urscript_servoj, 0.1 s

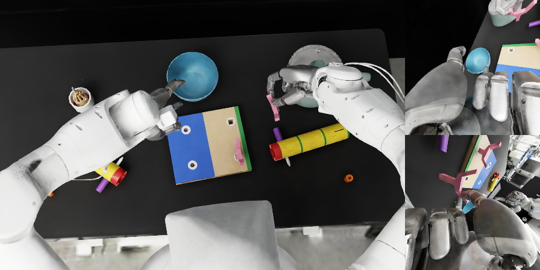R joints 108 -46 -41 72 -52 14 11, 522 -200 115, -26 53 -81, -94 6 34, 4, tips -47 -86 191, -46 -96 191, -30 -76 98, -10 -80 92, 9 -86 81. L joints 118 -33 -36 93 76 -40 -21, 523 37 205, 48 -82 -32, -36 15 -92, 70, tips -54 58 196, -55 138 197, -25 80 97, -5 82 91, 13 87 82. Camera 124 27 1283, 26 -3 -96, -11 -99 0
servoj([1.8902, -0.8096, -0.7124, 1.2580, -0.9123, 0.2362, 0.1922]) # right
rq_move(244) # right
set_thumb([-0.047, -0.086, 0.191]) # right
set_index([-0.046, -0.096, 0.191]) # right
set_middle([-0.030, -0.076, 0.098]) # right
set_ring([-0.010, -0.080, 0.092]) # right
set_little([0.009, -0.086, 0.081]) # right
servoj([2.0555, -0.5788, -0.6288, 1.6161, 1.3258, -0.6935, -0.3728]) # left
rq_move(76) # left
set_thumb([-0.054, 0.058, 0.196]) # left
set_index([-0.055, 0.138, 0.197]) # left
set_middle([-0.025, 0.080, 0.097]) # left
set_ring([-0.005, 0.082, 0.091]) # left
set_little([0.013, 0.087, 0.082]) # left

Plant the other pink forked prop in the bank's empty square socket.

servoj([1.7048, -0.7079, -0.5679, 1.1543, -0.7351, 0.2598, 0.2222]) # right
rq_move(255) # right
rq_move(69) # left
